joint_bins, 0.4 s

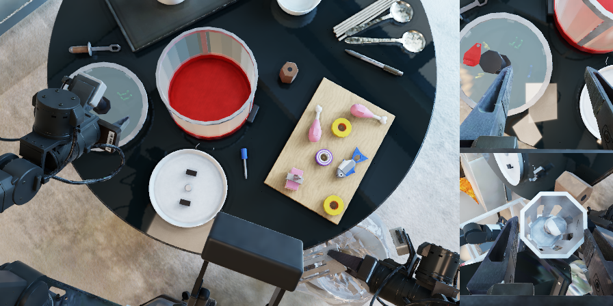R joints -3 85 -29 -3 57 15, 240 -204 114, 9 83 -56, -20 -53 -82, 50. L joints -7 66 -40 -6 3 1, 352 298 202, 64 -6 -76, -9 -100 0, 64. Camera 239 19 960, 15 6 -99, 34 -94 0

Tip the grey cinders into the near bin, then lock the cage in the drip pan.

127 130 127 130 129 127 61 128 128 128 128 128 128 165
